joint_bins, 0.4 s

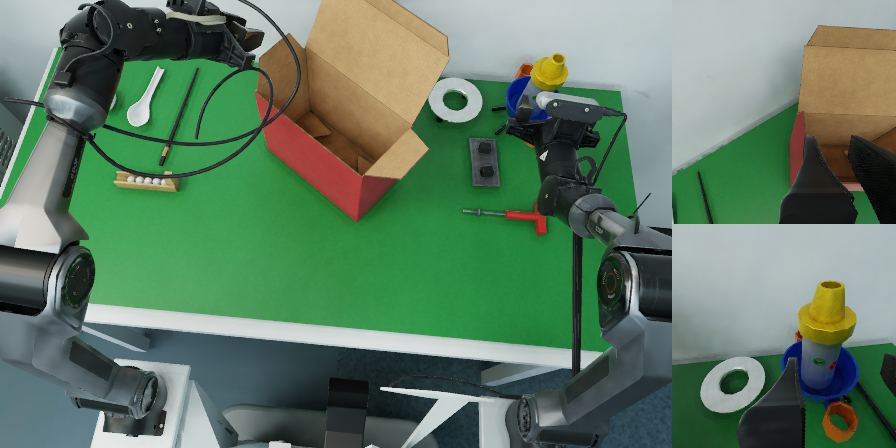R joints -1 106 -51 8 -33 -4, 499 -328 147, 95 -10 -30, -10 -99 -1, 72. L joints -5 98 -98 -36 50 43, 472 156 315, 63 -51 -59, -61 -79 2, 30. Camera -30 1 861, 38 2 -93, 7 -100 0

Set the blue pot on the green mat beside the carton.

128 130 128 133 126 124 188 128 128 128 128 128 128 78
